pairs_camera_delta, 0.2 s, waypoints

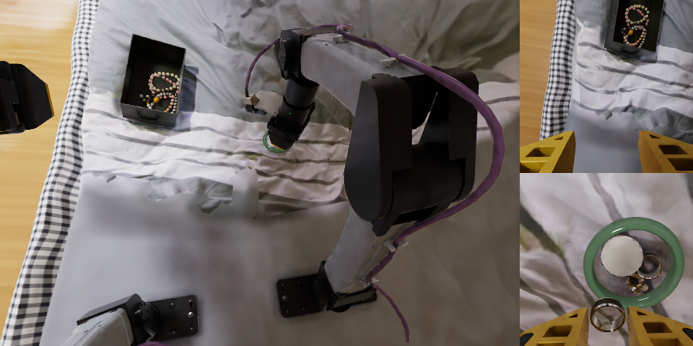R 54 -78 617, -13 46 88, 49 -74 46, 21. L -272 -77 294, -13 -18 98, 99 -10 12, 39. Camera 591, 8 -33 -94

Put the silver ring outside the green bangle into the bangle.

R: position x=-5 y=-8 z=+9 rotation rx=+3.5 ry=-0.7 rz=+1.1 grip=-11 | L: position x=+0 y=+0 z=+0 grip=-1
